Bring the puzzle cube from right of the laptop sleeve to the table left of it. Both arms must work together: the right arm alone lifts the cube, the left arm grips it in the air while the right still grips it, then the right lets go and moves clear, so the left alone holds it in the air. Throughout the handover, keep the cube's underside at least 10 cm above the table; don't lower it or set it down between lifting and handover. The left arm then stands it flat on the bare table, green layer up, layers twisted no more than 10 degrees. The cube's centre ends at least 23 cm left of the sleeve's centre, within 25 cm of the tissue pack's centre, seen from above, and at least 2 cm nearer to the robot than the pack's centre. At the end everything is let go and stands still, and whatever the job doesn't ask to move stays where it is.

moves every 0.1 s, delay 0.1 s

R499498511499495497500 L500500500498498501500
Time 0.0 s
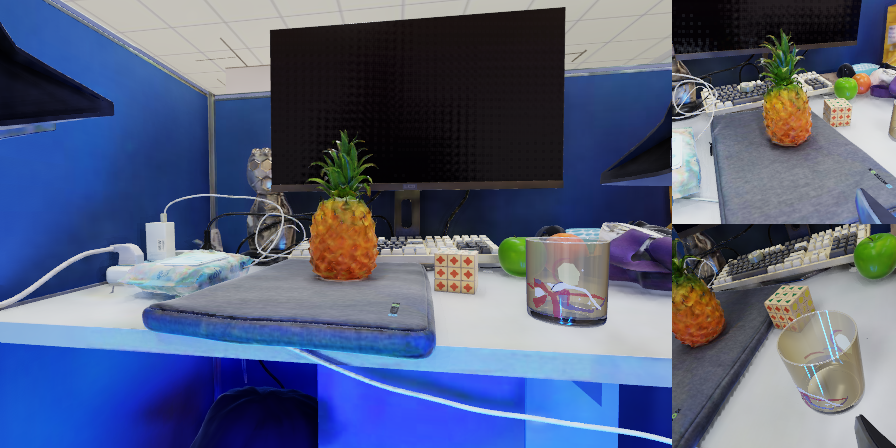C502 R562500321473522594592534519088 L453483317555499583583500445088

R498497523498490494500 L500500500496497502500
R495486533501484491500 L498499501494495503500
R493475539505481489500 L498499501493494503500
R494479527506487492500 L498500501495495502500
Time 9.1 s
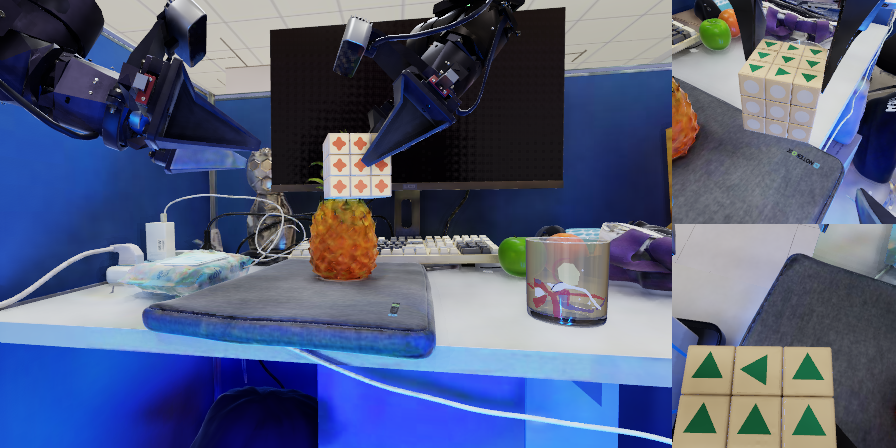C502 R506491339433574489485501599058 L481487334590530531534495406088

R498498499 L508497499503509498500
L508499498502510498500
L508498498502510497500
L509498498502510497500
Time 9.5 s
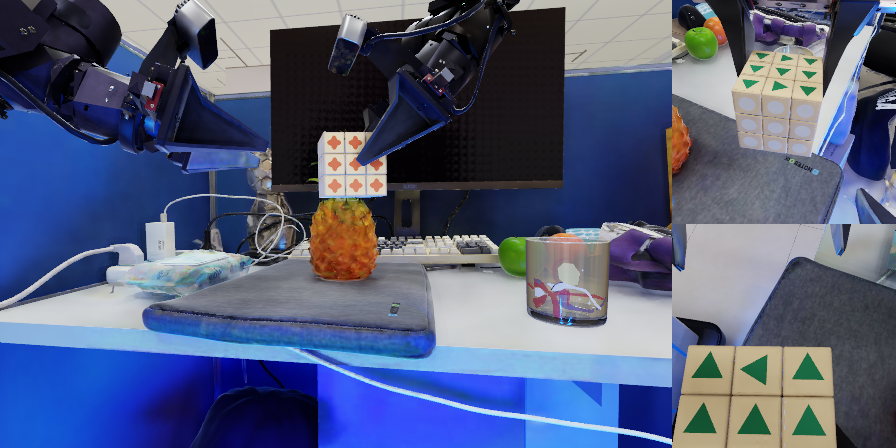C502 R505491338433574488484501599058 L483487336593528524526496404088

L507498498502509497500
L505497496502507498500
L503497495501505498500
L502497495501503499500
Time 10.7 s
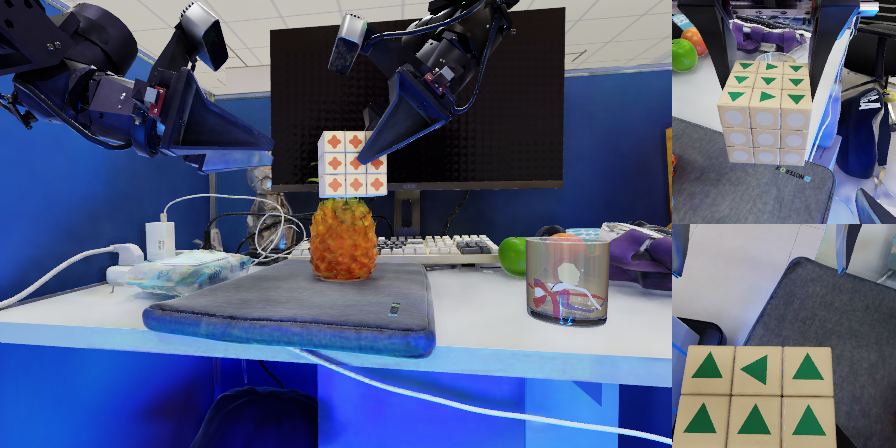C502 R505491338434574488484501599058 L485487335595526516517498402088

hold
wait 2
L514502503500501499500
L525504505500502499500
L527504508
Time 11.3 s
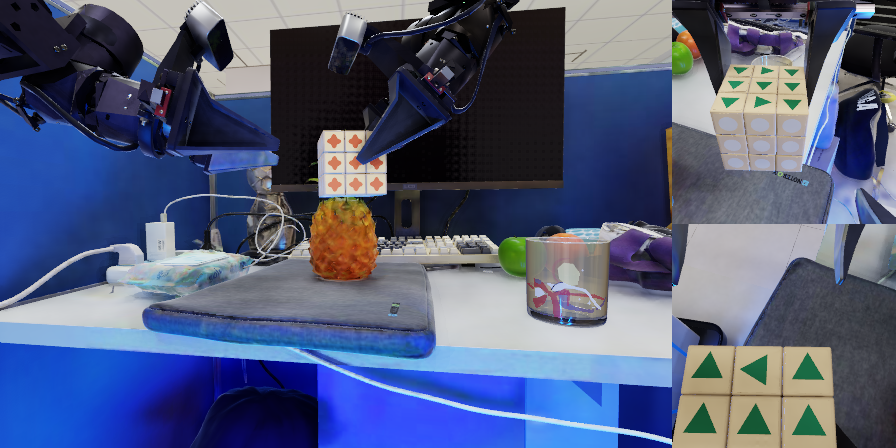C502 R505490338433574488484501599058 L489487335596525514515498401088

L515502508
L512501508500499500500
L513502507
L514503506
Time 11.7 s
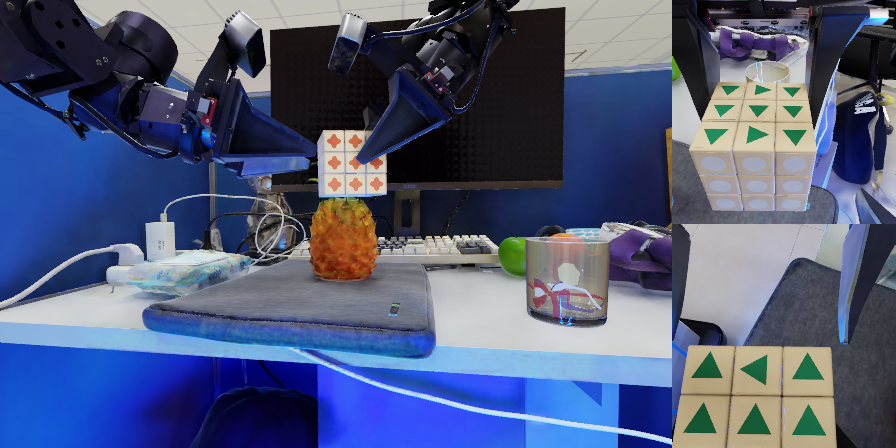C502 R505490338433574488484501599058 L495488337596525512513498401088

L511502506
L508502506
L507502506
L507502506
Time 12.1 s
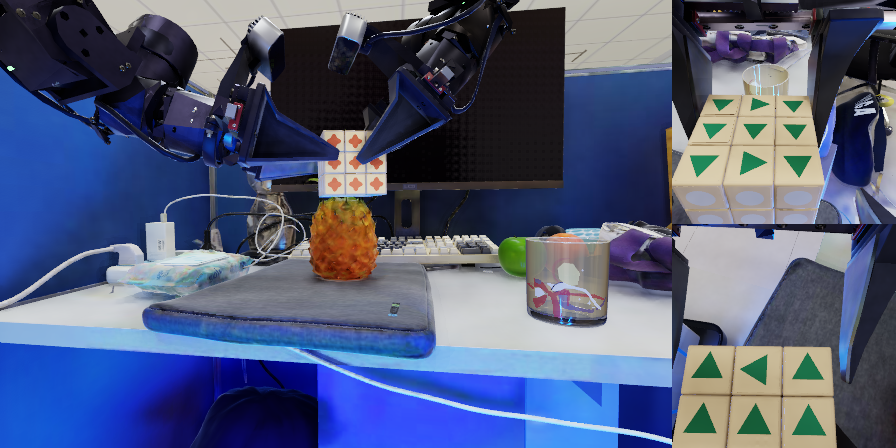C502 R505490338433574488484501599058 L500489337596525511512498401088

L508501506
L507501506
L504501505501498500460
L501501504501498500460
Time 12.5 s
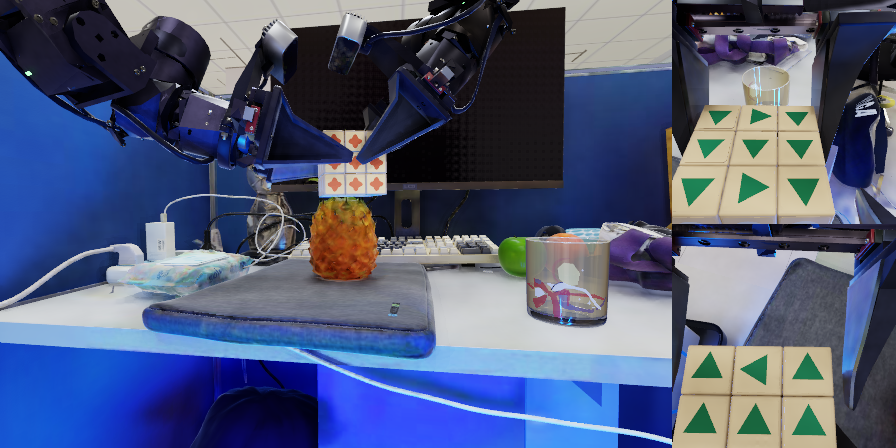C502 R505490338433574488484501599058 L502489338596525511512498401081

L500501504500498500466
L500502502499499500483
L500502502499499500483
L500502502499499500483
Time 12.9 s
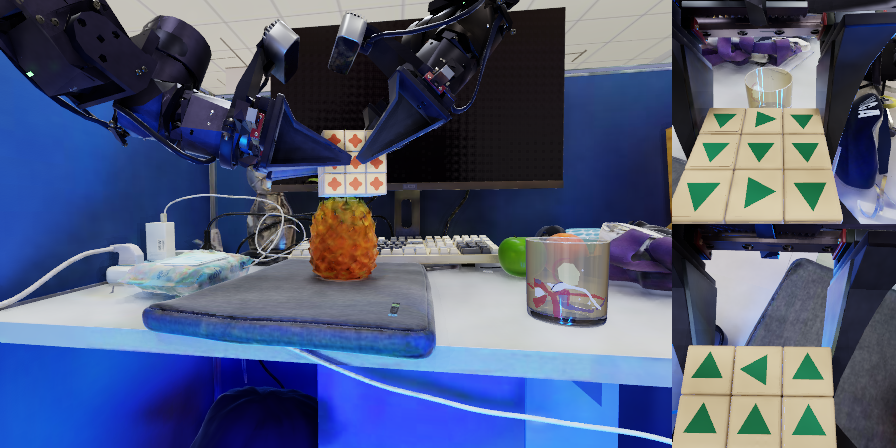C502 R505490338433574488484502599058 L502489339596524512513499401058

L500501502
L500501502
hold
hold
R499500500500500501531
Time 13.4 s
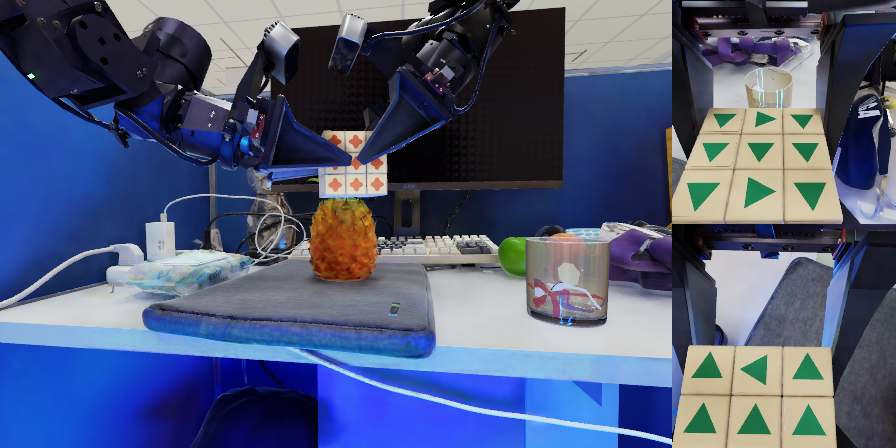C502 R505491338434574488484502599058 L503489339596524512513499401058

R499500500500500501531
R500501500500500500523
R502502499499500499506 L501497498
R502502499 L501497498
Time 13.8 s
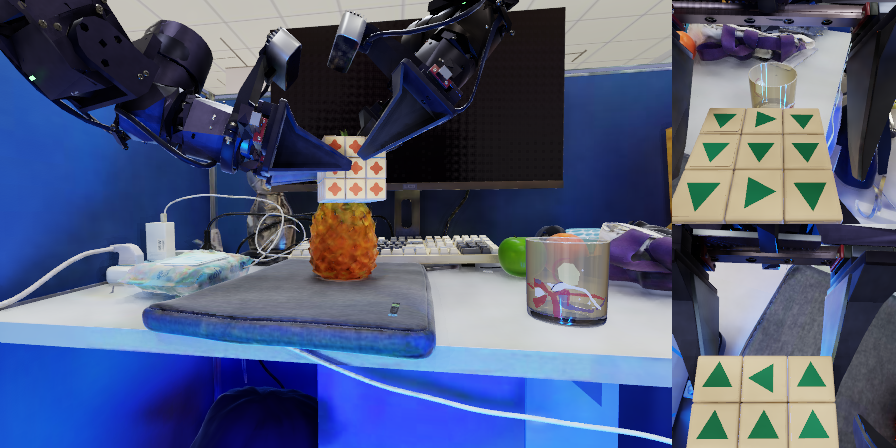C502 R504490338432573488483501599087 L502490339596526514515496401058

R502502499 L500497498
R501502500 L500497499
R511491502500501499500 L501498499
R522480504500502499500 L501498499
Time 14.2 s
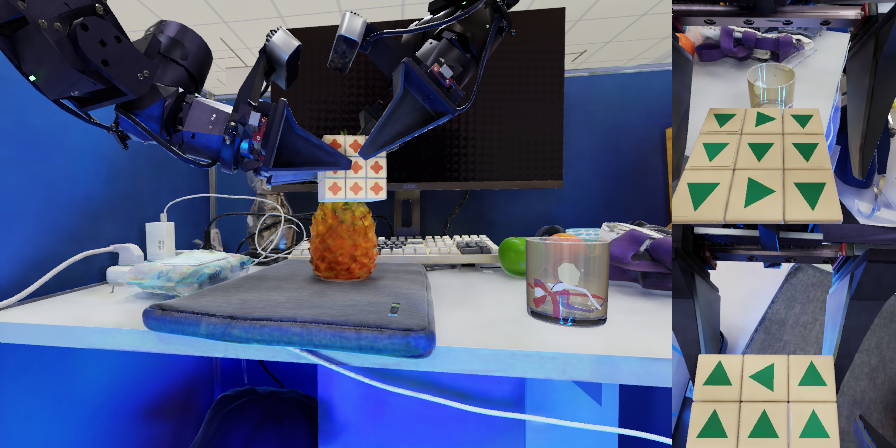C502 R505490338433573487483502599087 L502490339596525513514496401058

R520482504
R520479502501505500500 L489500503501498500490
R521475502500509500500 L478501506501495500490
R523472504500511501500 L474503507500494500490
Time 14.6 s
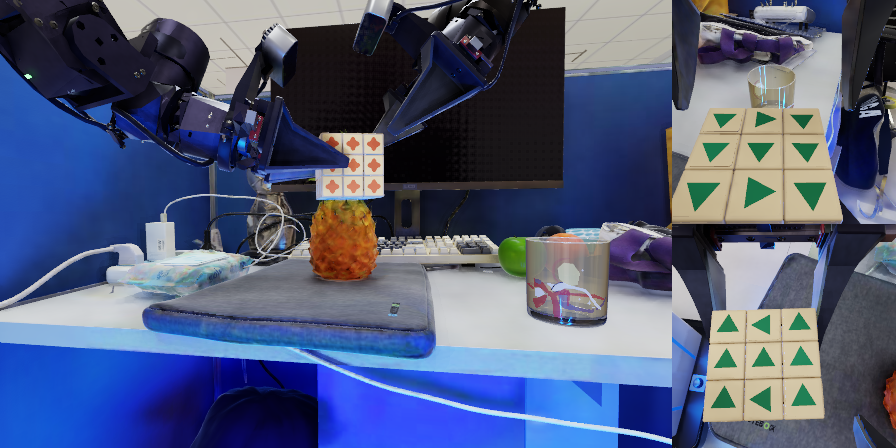C502 R512483340433573491488502599087 L500489339596525514515498401058

R524474504500512500500 L471504508500490500490
R523476503500511500500 L466504509500486500490
R519479503500509500500 L470503510499485500490
R510489501500505499500 L469504512499484501490
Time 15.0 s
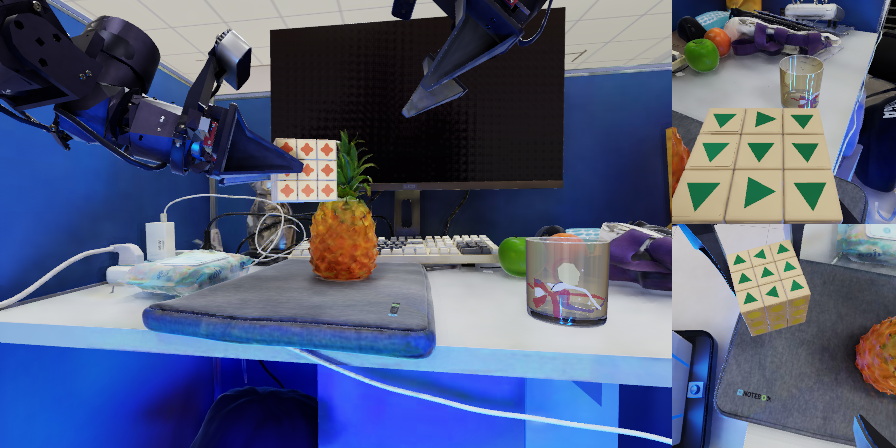C502 R521474342431573501503501600087 L489490342593524527528499404058

R503497500 L465505512499483501490
L468505512499484500490
L468505512499484500490
L465505512499482500490
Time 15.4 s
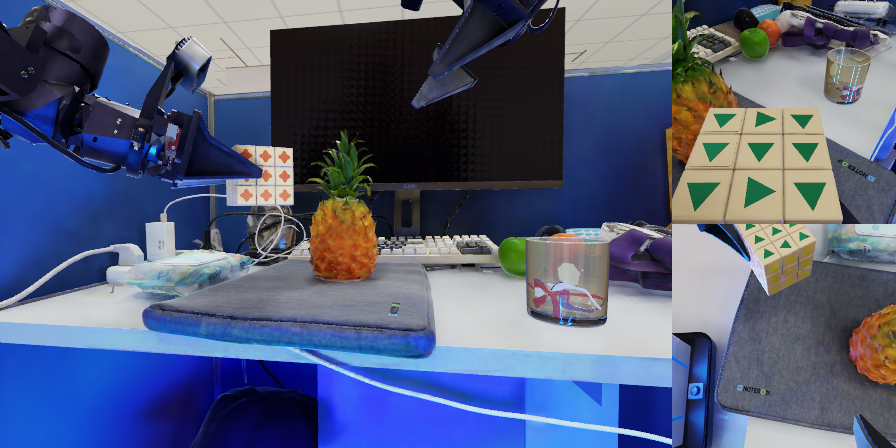C502 R523472342432573503505501600087 L477491346587525544545499411058

L468504511499484500490
L467504512499484500490
L463505512498482500490
L467505511499484500490
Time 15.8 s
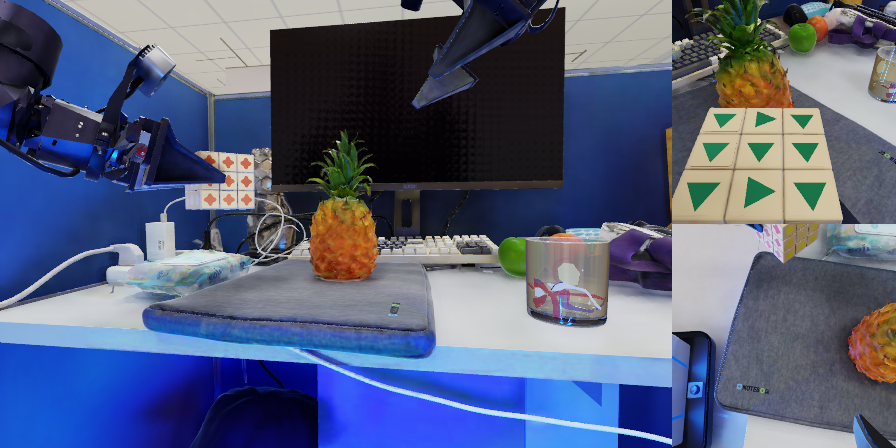C502 R523472342432573503506501600087 L465492349577525559562499421058

L467505511499484500490
L463506511499482500490
L466505511499483500490
L467508511499483500490
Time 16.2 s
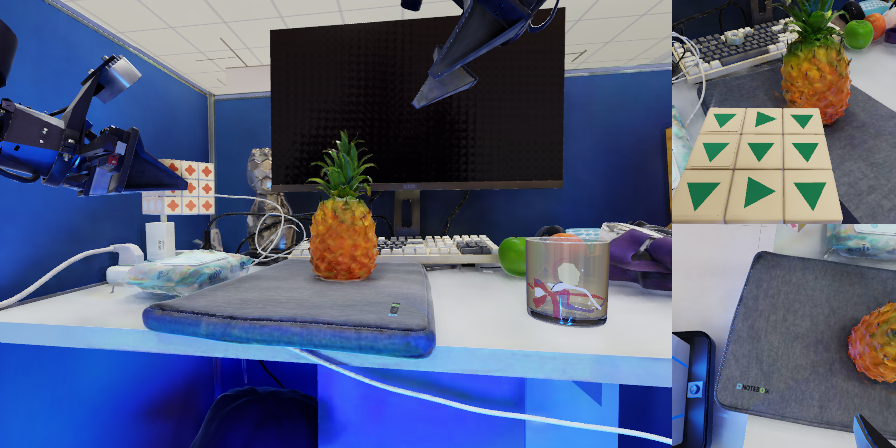C502 R523472342432573503506501600087 L453493353563525573576499435058

L464510511499482500490
L467511510499484500490
L469517509499483500490
L469523509499482499490
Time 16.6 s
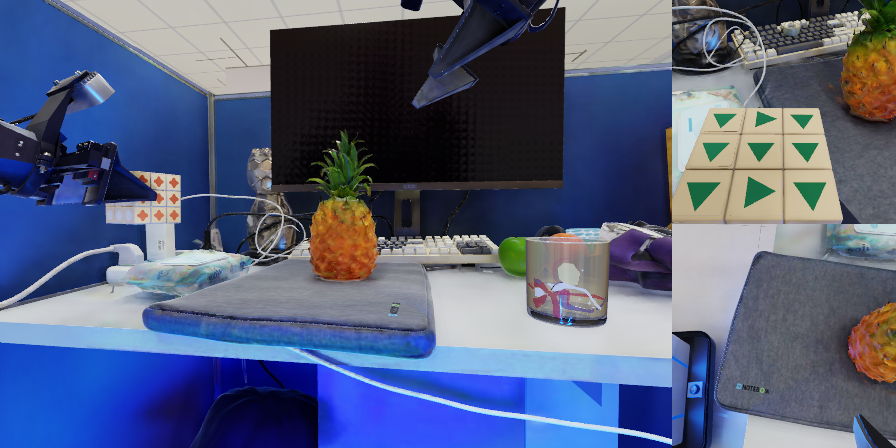C502 R523472342432573503506501600087 L442496356548526584587499450058

L472521508500483499490
L477523507501484500490
L480528506501484500490
L483528504500484500490
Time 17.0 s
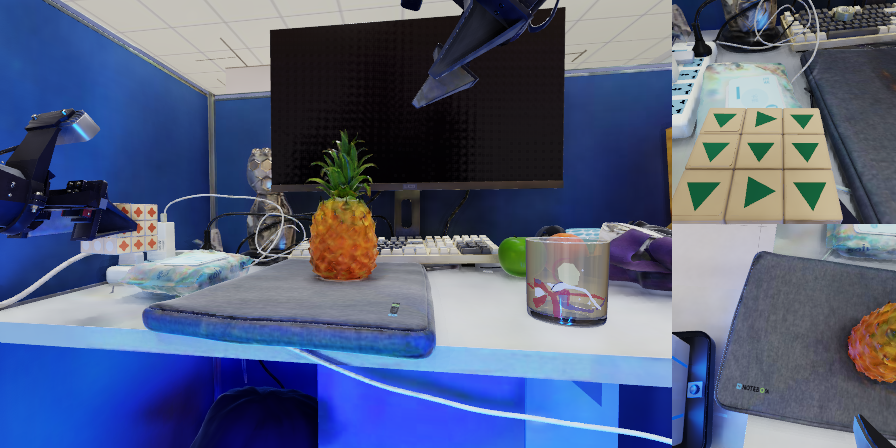C502 R523472342432573503506501600087 L433506359532527591594499467058

L488522503501490500490
L492518502502495500490
L495518500502497500490
L495514500501497500490
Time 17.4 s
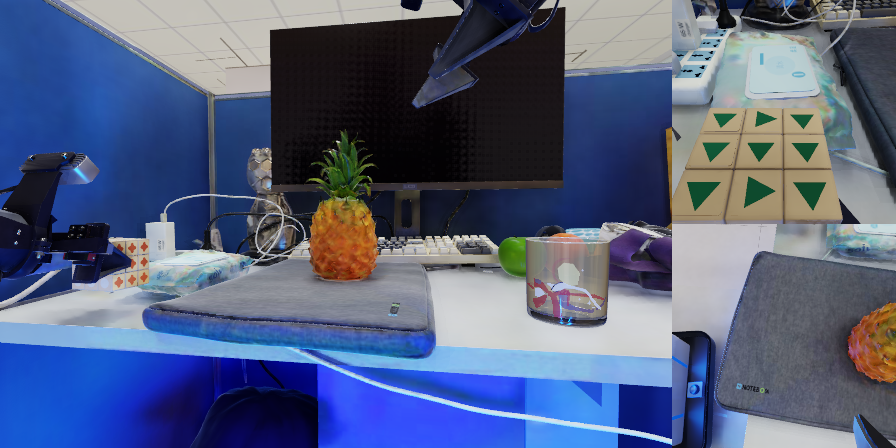C502 R523472342432573503506501600087 L431516360524527593597499475058

L495510500501497499490
L495509500
L495509500
L496508500
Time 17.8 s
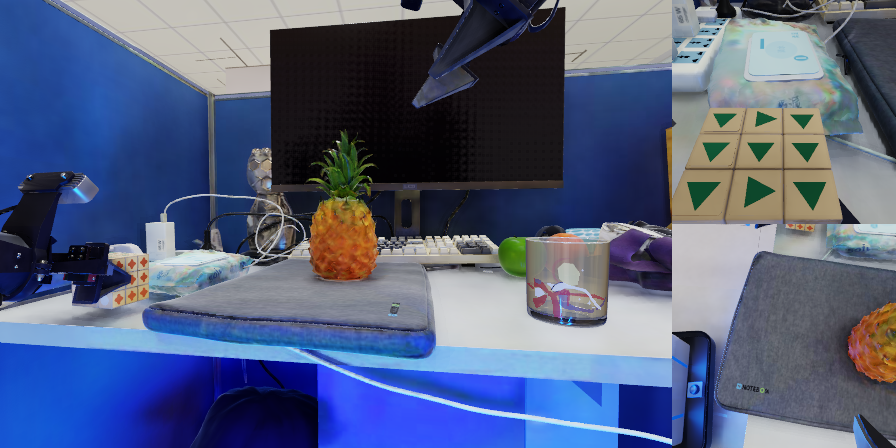C502 R523472342432573503506501600087 L430520360524527593597499476058

L496508500
L496508499
L496506499
L496504499
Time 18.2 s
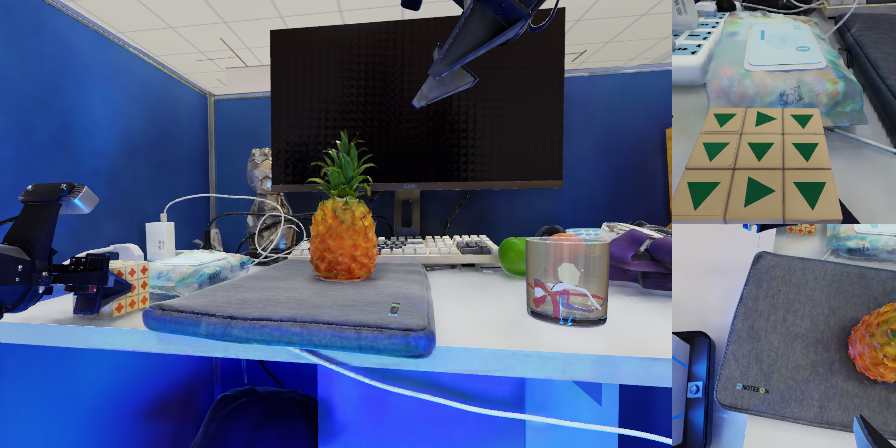C502 R523472342432573503506501600087 L430523360523526594597499476058

L496502499
L496502499
L496502498
L496502498
L497502499
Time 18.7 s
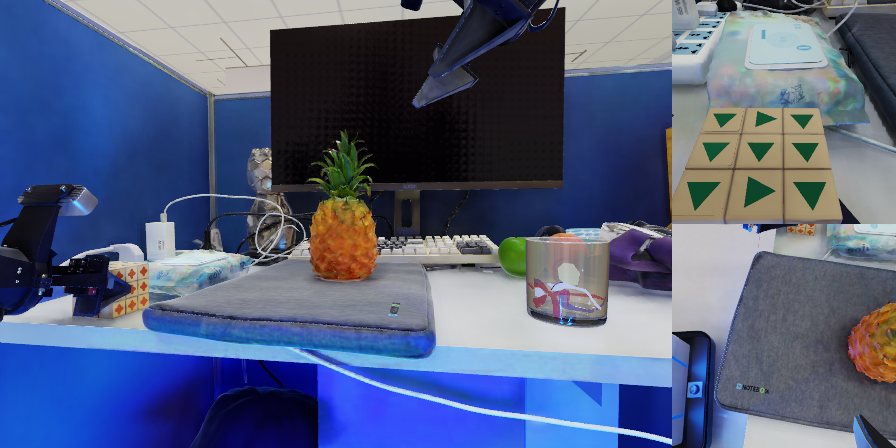C502 R523472342432573503506501600087 L430523360523526594597499476058

L498502500
L498502499
hold
hold
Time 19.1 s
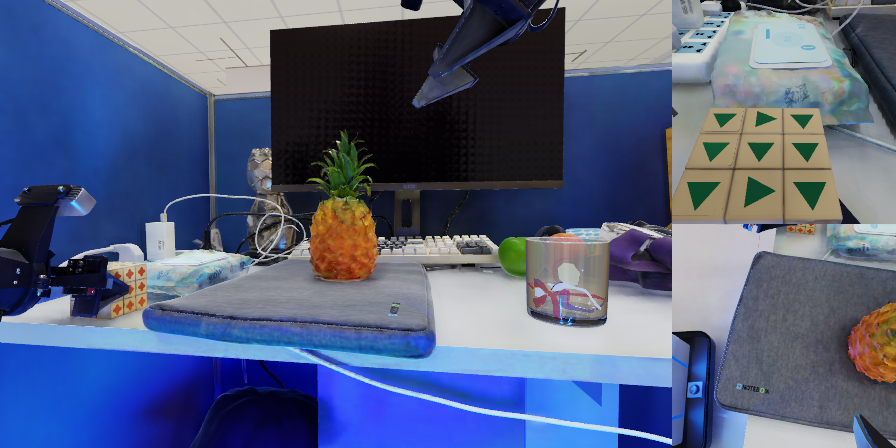C502 R523472342432573503506501600087 L429523360522526594597499477058

hold
hold
L500501500500500501523
L500501500500500501522
L500501500500500500516
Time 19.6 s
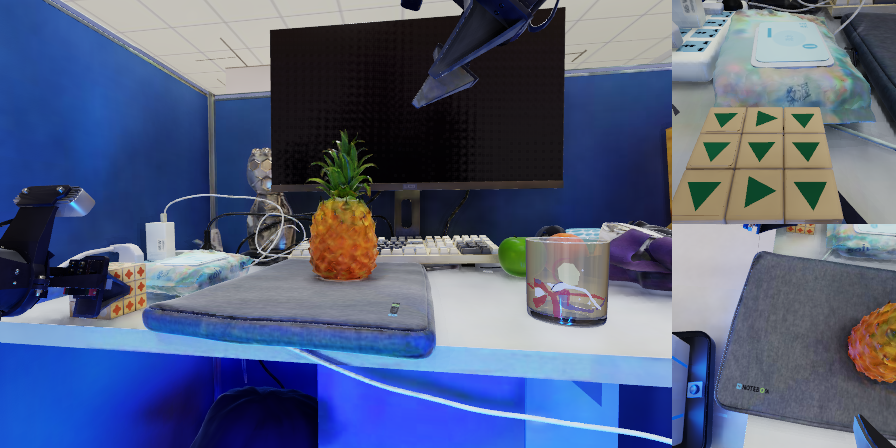C502 R523472342432573503506501600087 L429523360521526594598499478070

hold
hold
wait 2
L499488491
L497477482
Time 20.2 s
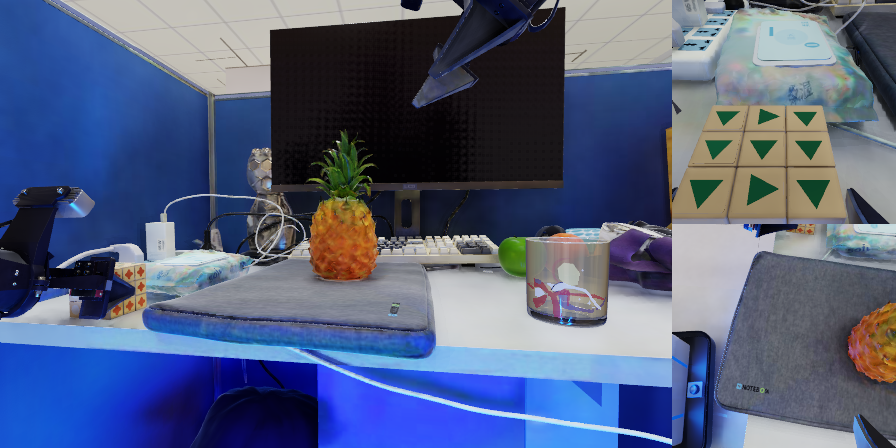C502 R523472342432573503506501600087 L429523359521526594598499478079

L495467474
L494466469
L495469470497501500500
L496476471495501500500
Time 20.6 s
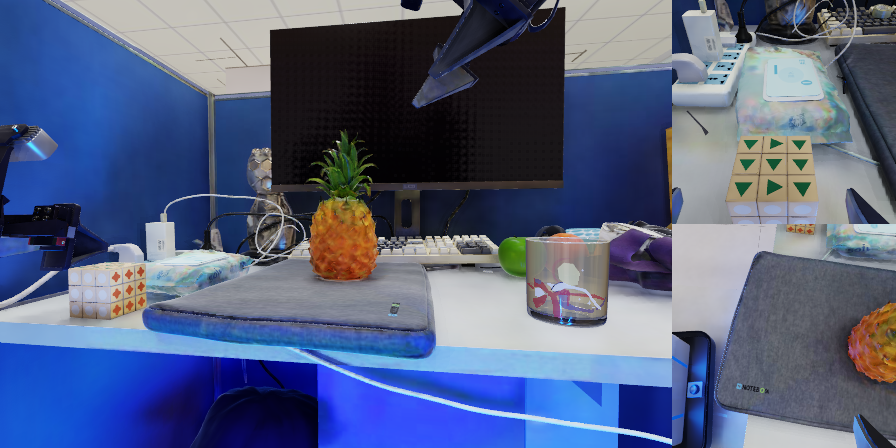C502 R523472342432573503506501600087 L426507350521522595598500479079

L498493481494501500500
L500506491494501499500
L501510497496501499500
L501502500
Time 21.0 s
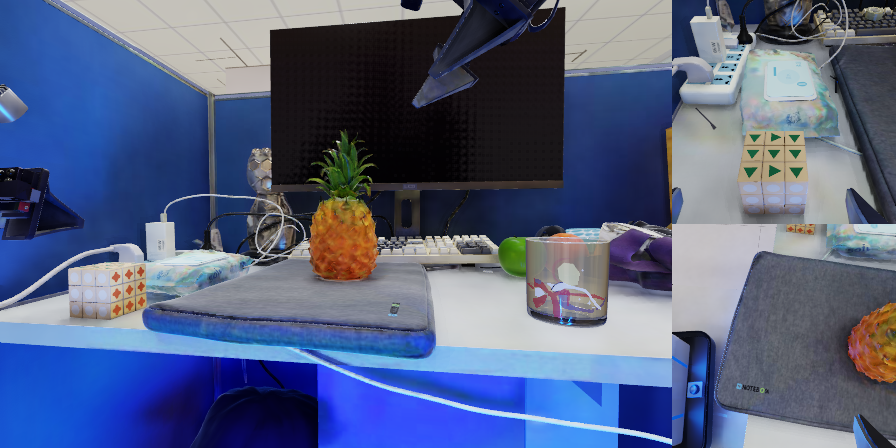C502 R523472342432573503506501600087 L426503344522526594598499478079

hold
hold
hold
hold
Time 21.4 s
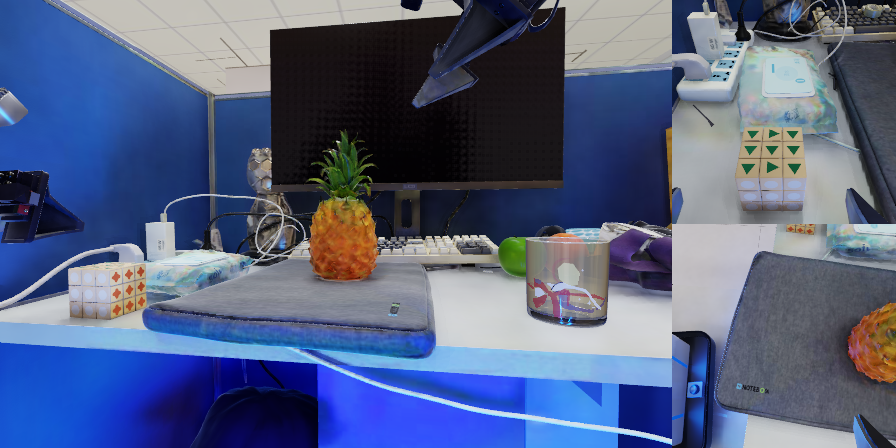C502 R523472342432573503506501600087 L426504344522526594597498478079

hold
hold
hold
hold
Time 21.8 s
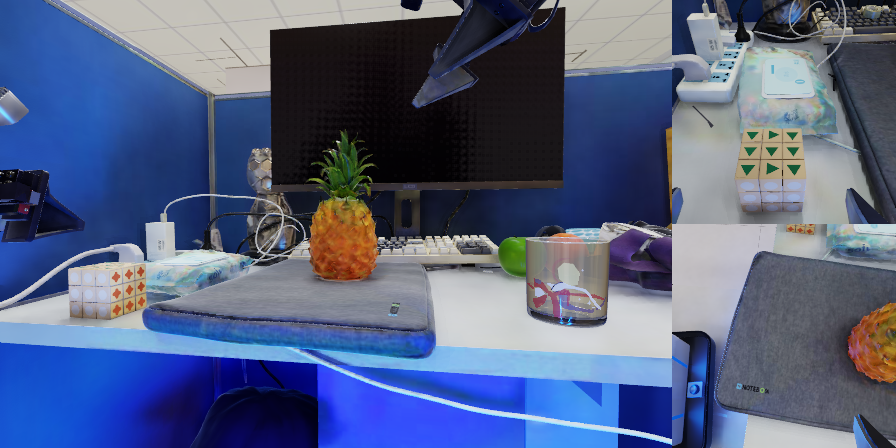C502 R523472342432573503506501600087 L426503344522526594597498477079

hold
hold
hold
hold
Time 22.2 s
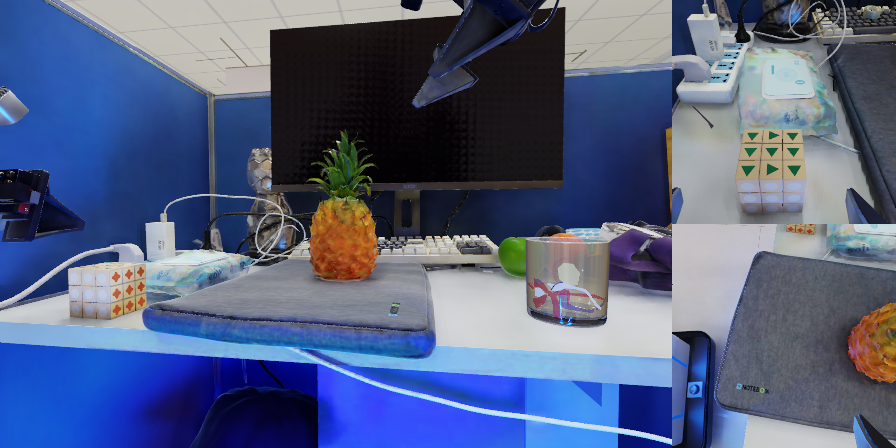C502 R523472342432573503506501600087 L426503344522526594597499477079

hold
hold
hold
hold
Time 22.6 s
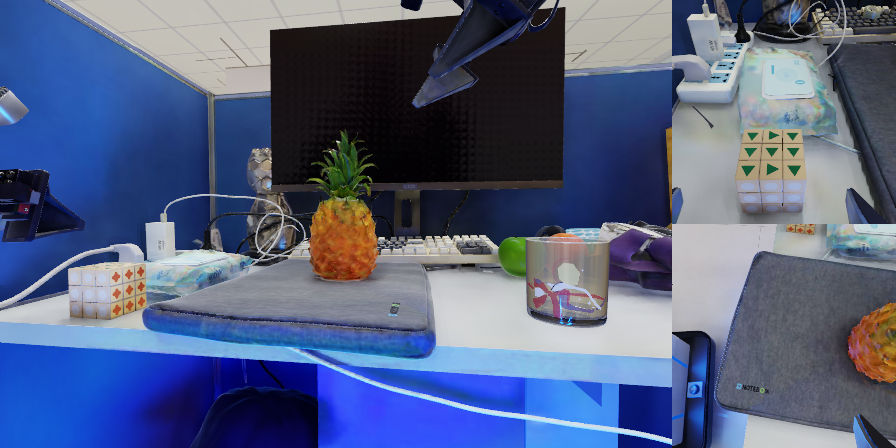C502 R523472342432573503506501600087 L426503344522526594597499477079

done
